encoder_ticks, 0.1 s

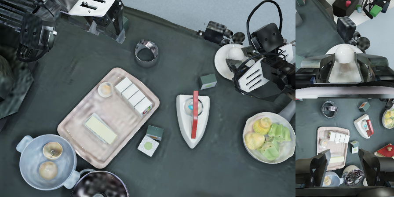R joints 34 -23 25 -17 70 140, -122 -182 232, 8 39 -92, 19 90 39, 53. L joints -34 17 39 0 -19 0, -268 69 34, -45 -66 -60, -83 56 1, 34. Camera 129 -5 770, -29 -11 -95, -35 94 -1
2430,1789,2337,1853,2849,3636,53,1664,2246,2491,2048,1828,2047,34

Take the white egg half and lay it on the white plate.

2430,1789,2337,1853,2849,3636,54,1666,2248,2492,2049,1831,2042,23
